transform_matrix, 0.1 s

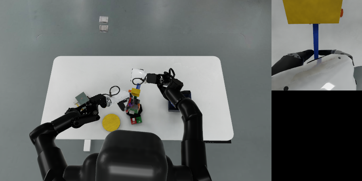R 550 -53 131, 20 -4 -98, 28 96 1, 7, tips -20 121 199, -21 156 219, -32 110 174, -53 115 167, -72 125 156. L 376 -3 177, -36 -63 -69, 87 -49 -1, 12, tips 30 118 189, 33 168 199, 39 126 149, 60 131 142, 82 135 135. Camera 15 -40 1221, 40 1 -92, -2 -100 -2
right matrix: -0.940 0.276 0.198 0.550 0.273 0.961 -0.044 -0.053 -0.203 0.013 -0.979 0.131; gripper: 0.007; thumb: -0.020 0.121 0.199; index: -0.021 0.156 0.219; middle: -0.032 0.110 0.174; ring: -0.053 0.115 0.167; little: -0.072 0.125 0.156
left matrix: 0.331 0.872 -0.360 0.376 0.606 -0.489 -0.627 -0.003 -0.723 -0.011 -0.691 0.177; gripper: 0.012; thumb: 0.030 0.118 0.189; index: 0.033 0.168 0.199; middle: 0.039 0.126 0.149; ring: 0.060 0.131 0.142; little: 0.082 0.135 0.135

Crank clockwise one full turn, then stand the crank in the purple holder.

right matrix: -0.941 0.277 0.197 0.550 0.273 0.961 -0.044 -0.053 -0.202 0.013 -0.979 0.131; gripper: 0.000; thumb: -0.020 0.120 0.199
left matrix: 0.325 0.881 -0.343 0.385 0.620 -0.473 -0.627 0.003 -0.714 -0.009 -0.700 0.176; gripper: 0.000
